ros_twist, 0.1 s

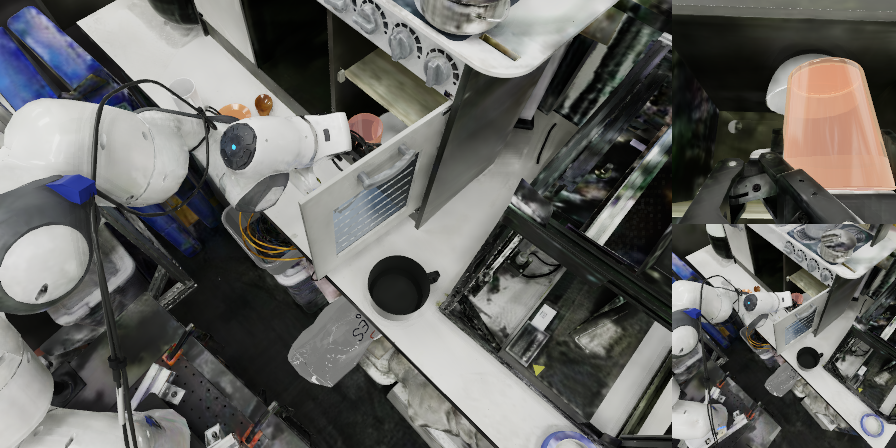R 712 46 123, 77 -11 -63, 13 99 -1, 70. Camera 262 -277 848, 32 30 -90, 64 -77 -3

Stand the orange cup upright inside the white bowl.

twist: {linear: {x: 0.136, y: -0.028, z: -0.005}, angular: {x: -0.03, y: -0.18, z: 0.00}}
gripper: {position: 0.030}
